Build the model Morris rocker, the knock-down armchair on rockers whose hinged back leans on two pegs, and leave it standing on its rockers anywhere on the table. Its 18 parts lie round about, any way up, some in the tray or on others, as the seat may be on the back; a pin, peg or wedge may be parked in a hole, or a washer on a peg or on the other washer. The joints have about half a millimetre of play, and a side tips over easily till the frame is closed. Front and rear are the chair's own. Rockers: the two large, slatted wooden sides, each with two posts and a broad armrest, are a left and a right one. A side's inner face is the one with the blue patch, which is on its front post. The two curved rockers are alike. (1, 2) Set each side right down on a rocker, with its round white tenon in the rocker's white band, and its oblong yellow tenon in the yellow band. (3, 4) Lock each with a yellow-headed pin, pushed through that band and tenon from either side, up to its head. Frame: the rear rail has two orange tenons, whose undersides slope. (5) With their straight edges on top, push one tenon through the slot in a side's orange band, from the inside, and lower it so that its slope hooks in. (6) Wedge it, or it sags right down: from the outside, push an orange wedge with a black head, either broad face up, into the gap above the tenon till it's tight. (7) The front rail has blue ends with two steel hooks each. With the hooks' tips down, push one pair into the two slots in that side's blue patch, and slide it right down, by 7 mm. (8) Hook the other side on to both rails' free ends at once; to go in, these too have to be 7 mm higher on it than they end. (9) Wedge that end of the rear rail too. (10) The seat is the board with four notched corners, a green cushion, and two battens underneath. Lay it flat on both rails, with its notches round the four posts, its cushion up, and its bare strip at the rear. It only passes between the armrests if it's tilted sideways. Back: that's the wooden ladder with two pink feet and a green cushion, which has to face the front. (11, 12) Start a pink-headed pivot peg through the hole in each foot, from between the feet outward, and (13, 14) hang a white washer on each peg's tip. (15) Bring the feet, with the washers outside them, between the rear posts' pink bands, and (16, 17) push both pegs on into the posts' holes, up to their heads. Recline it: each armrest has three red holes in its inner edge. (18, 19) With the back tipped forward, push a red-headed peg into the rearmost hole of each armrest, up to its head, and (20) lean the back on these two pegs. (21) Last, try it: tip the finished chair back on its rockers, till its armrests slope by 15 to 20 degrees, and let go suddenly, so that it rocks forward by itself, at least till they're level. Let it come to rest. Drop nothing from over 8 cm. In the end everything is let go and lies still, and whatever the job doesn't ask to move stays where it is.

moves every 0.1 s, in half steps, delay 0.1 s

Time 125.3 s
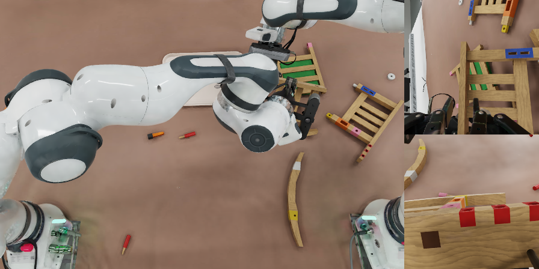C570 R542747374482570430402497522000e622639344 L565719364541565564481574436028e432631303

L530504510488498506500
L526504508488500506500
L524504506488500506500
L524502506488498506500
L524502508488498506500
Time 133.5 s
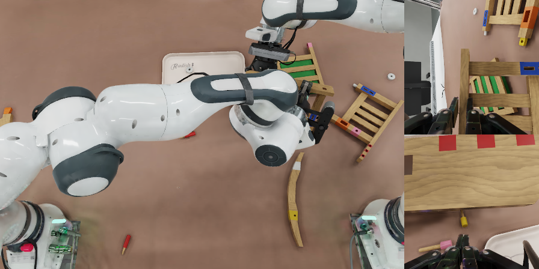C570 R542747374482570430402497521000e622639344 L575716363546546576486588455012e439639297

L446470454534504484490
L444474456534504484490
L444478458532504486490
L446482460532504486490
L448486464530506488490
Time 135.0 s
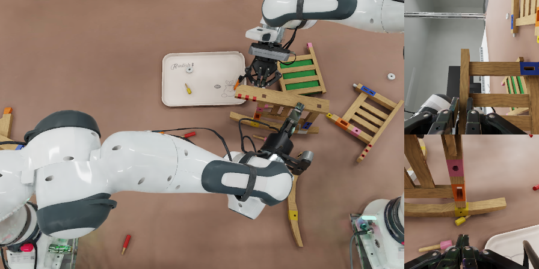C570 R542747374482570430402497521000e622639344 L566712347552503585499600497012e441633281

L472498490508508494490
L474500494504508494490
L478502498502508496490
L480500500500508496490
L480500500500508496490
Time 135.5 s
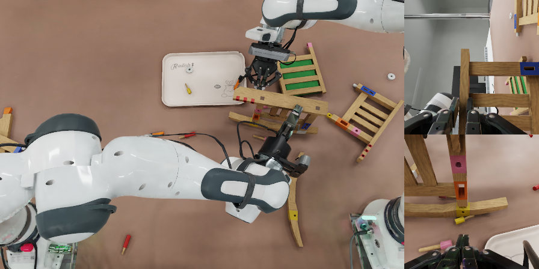C570 R542747374482570430402497521000e622639344 L565711346552500585500600500012e441633279

L480502500500508496490
L480502500500506498490
L480504498
L482504496
L488504496
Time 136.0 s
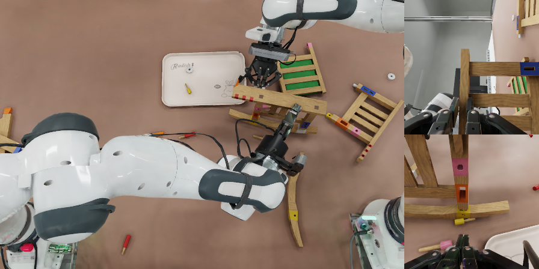C570 R542747374482570430402497521000e622639344 L563711347555498584502600501012e440632279

L494504496
L498504498
L502504500
L504504500
L504504500
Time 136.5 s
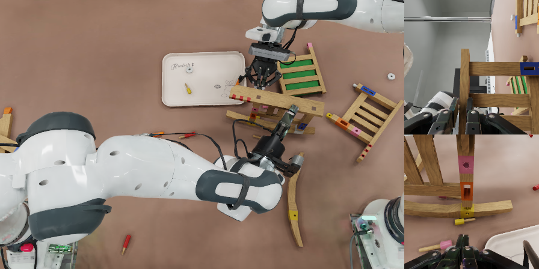C570 R542747374482570430402497521000e622639344 L562711346555498584502600501012e440630279

L504504500
L504504500
L504504500
L504504500
L504504500
L504504500
L502506502
L502506502498500498490
L500508502
L496510502498500496490
L494512504
L492512504498500494490
L492510504500500494490
L492508504500500494490
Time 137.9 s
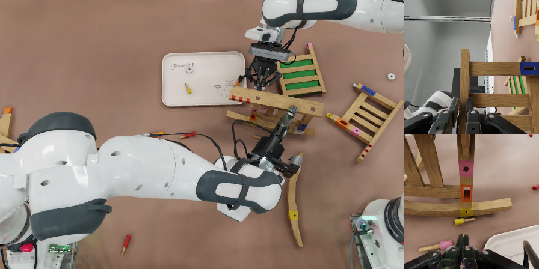C570 R542747374482570430402497521000e622639344 L562713346555499584503600499012e440631279

L492504504
L494500504
L494500504
L494500504
L494500504
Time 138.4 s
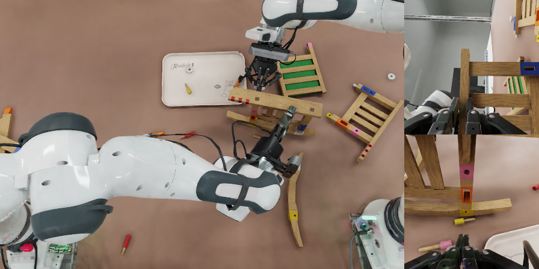C570 R542747374482570430402497521000e622639344 L561713346555499584504600499012e440631279

L494502504
L496502504
L498502504
hold
hold
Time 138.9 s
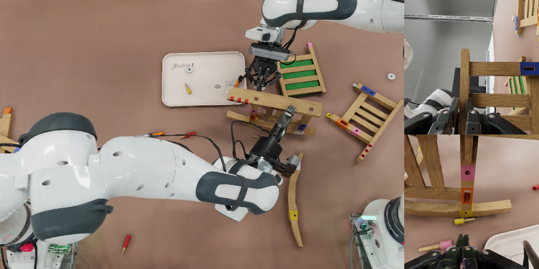C570 R542747375482570431402497522000e622639344 L561713346555497584506600500012e440631279

hold
R502498502 L500500502
R502496504 L500500500
R502494508
R504490510
R504486514
R506480518
R504470524502502496500
R506458526502504494500
R500438522504510486500
R496420516504516480500
R488402502508524472500
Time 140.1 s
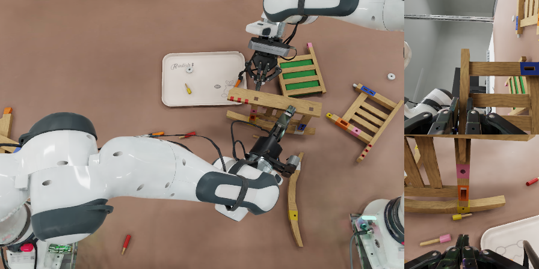C570 R542743379481572434404500527000e621636342 L561713346555497584506600500012e440631279

R480390490510530466500
R480388476512534464500
R484394464514536464500
R490402460516538464540
R496410456516538464540
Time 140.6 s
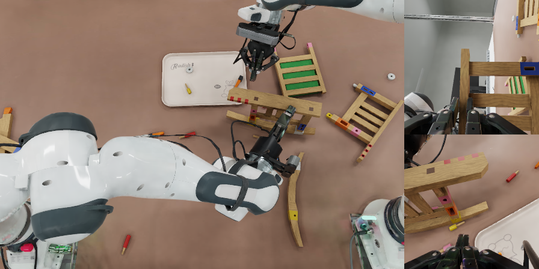C570 R535725379484580443413516547000e619624334 L561713346555497584506600500012e440631279

R500414456516540466540
R502418454516542468540
R504422454518544468536
R506426454518544468524
R508430452518544470513
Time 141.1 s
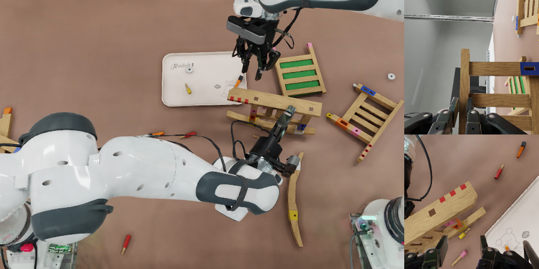C570 R533711373488588455433526570058e618610321 L561713346555497584506600500012e440631279

R510434452518544472500
R514440452520546474500
R518444454520546474500
R522448454522546474500
R522452456522546476500
